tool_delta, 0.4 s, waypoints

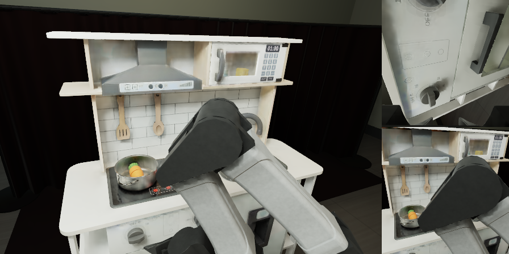R -75 487 378, -53 47 71, 24 88 -40, 39. Camera 424, 2 39 92, 100 -4 0

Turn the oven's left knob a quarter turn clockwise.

R488488497503496502501
